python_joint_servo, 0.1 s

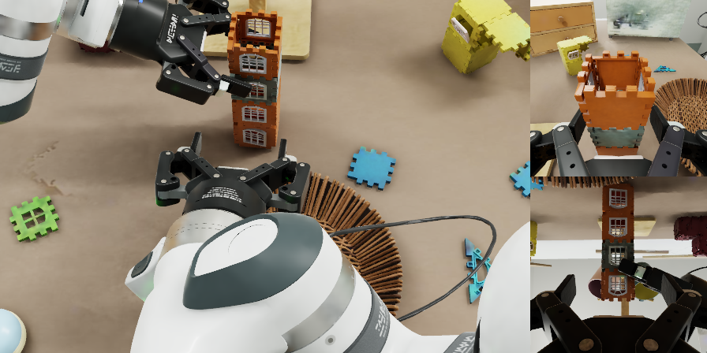R joints 7 6 53 -130 -90 120 -55, 444 45 167, 91 -7 -41, 7 100 0, 87. L joints 14 23 -34 -111 -65 121 122, 569 41 141, -7 -91 -41, -100 7 1, 76. Camera -7 2 867, 50 2 -86, 4 -100 0
right.servo_j([0.128, 0.107, 0.917, -2.262, -1.564, 2.096, -0.956])
right.gripper.move(0.087)
left.servo_j([0.251, 0.407, -0.592, -1.945, -1.136, 2.120, 2.122])
left.gripper.move(0.076)

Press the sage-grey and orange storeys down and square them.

right.gripper.move(0.088)
left.servo_j([0.252, 0.408, -0.593, -1.942, -1.138, 2.118, 2.124])
left.gripper.move(0.077)
